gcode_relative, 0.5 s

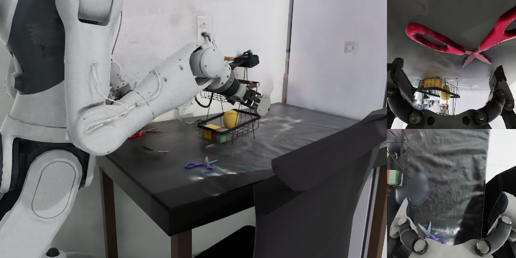R 459 -241 184, 81 12 -57, 15 -99 0, 121. L 311 242 37, 38 -20 -90, 42 91 -2, 121. Camera -229 -1022 394, 51 82 -26, 85 -53 0

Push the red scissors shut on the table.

T2 G91 G1 X-0.5 Y5.9 Z-12.0 A-0.2 B0.4 C0.6 S120.6
